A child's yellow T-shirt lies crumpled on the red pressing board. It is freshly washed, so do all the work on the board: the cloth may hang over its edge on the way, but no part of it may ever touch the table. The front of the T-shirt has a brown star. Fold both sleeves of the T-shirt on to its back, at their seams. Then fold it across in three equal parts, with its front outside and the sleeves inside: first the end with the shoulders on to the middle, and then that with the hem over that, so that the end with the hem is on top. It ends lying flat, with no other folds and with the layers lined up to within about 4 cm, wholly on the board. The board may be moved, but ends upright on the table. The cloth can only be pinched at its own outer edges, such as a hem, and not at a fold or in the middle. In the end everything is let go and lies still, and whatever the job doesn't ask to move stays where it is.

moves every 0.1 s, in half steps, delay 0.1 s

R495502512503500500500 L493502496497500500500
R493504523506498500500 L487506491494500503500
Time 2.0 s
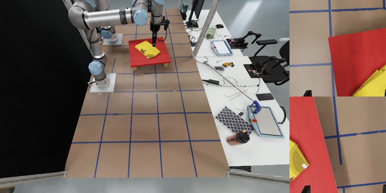C560 R515656472498600500489500401088 L526652587515599497497497400088

R482508553513496498487 L468512479489500506487
R473512578518494498487 L452518470482500508487
R462516611527492497474 L431524457477498511474
R453520636532490497474 L416530446471498514474
R447522654538488497465 L406534440467498516468
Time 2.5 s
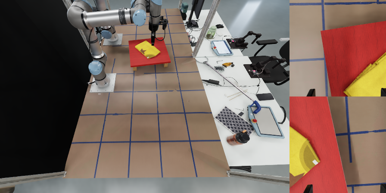C560 R512658483499600508492508401075 L519655583511599489497489401074

R443524664541486496473 L399538436464498516473
R444522657539486495468 L405536438464498516471
R447520649537488495477 L409534442467498516476
R457516620530490497478 L427526453472498513480
R465512595524492497487 L441520463478500510487
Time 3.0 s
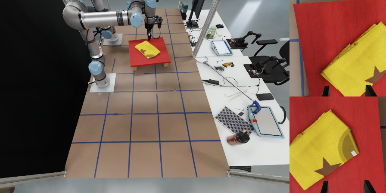C560 R504661506499596528499528404044 L506661574503596471500471404043

R476508562515496498490 L460512475486500506492
R485504538508498500500 L475506486492500503500
R491502522 L485504492
R495500512 L493500496
R497500506 L496500499
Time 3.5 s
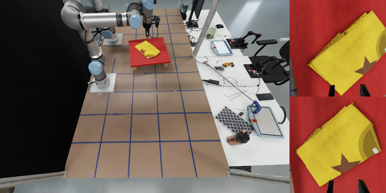C560 R501662513499594534500534406034 L501662571500594466501466406034

hold
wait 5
R508510500499492499500 L510504498501494501500
R516522501496486496500 L520506499502488504500
R537550504487468494500 L544514496505470510500
R556576507481454491500 L566520495506456514500
